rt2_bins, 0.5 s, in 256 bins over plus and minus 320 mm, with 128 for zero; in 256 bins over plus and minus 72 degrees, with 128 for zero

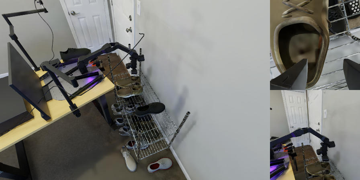R 459 -192 -123, 1 8 -100, 59 81 7, 34. Camera -214 -1031 818, 42 50 -76, 77 -64 0

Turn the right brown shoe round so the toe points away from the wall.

1 128 128 128 128 128 128 155
